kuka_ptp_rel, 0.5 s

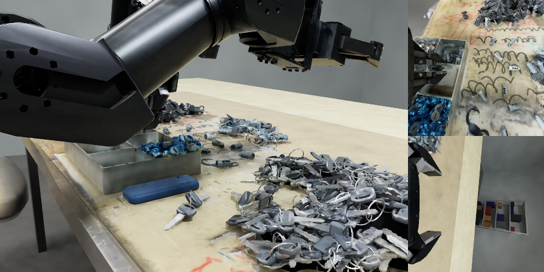R joints -1 -10 0 -118 -7 43 4, 566 -239 194, 95 11 -28, 12 -99 3, 107. L joints -81 11 -116 -105 166 -15 86, 303 11 74, 0 36 -93, 11 -93 -35, 12. Camera 6 -637 226, 54 81 -25, 83 -55 1

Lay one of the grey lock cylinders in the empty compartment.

L: PTP_REL {A1 0.08, A2 -2.13, A3 -1.27, A4 0.74, A5 0.47, A6 4.39, A7 1.01}
L: GRIP(0.0)
